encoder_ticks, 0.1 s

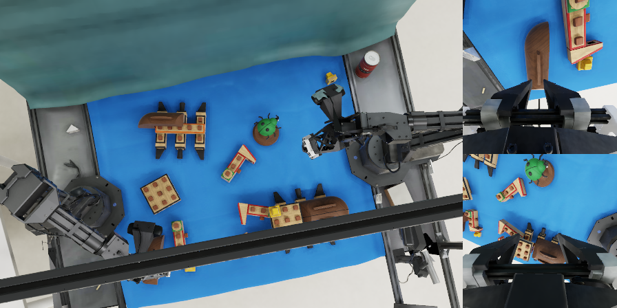R joints -8 -35 29 0 75 78, 23 -223 265, 6 30 -95, 24 -93 -28, 66. L joints -49 -11 41 -2 58 -122, -204 301 98, 0 0 -100, -27 -96 0, 18. Camera -193 47 1399, 20 -3 -98, -18 -98 0
1955,1649,2375,2045,2902,2936,66,1486,1918,2519,2023,2712,658,18

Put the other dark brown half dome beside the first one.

1955,1649,2375,2045,2902,2936,66,1484,1926,2533,2023,2692,652,19
